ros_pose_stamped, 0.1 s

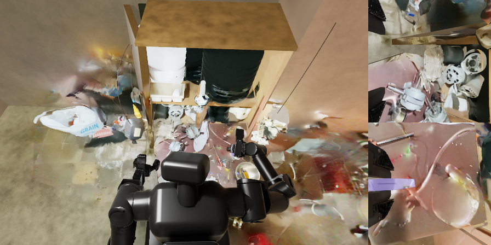R 460 -339 91, 41 -7 -91, -18 -98 -1, 20. L 376 228 181, 80 -11 -58, -15 -99 -2, 82. Camera -154 16 1389, 55 -1 -83, -3 -100 0
right_pose: {position: {x: 0.4597, y: -0.3388, z: 0.0906}, orientation: {x: 0.973, y: -0.089, z: 0.210, w: 0.015}}
right_gripper: {position: 0.0204}
left_pose: {position: {x: 0.3761, y: 0.2284, z: 0.1813}, orientation: {x: 0.887, y: -0.072, z: 0.455, w: 0.027}}
left_gripper: {position: 0.0824}

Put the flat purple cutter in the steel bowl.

right_pose: {position: {x: 0.4017, y: -0.3756, z: 0.0897}, orientation: {x: 0.978, y: -0.006, z: 0.207, w: 0.002}}
right_gripper: {position: 0.0000}
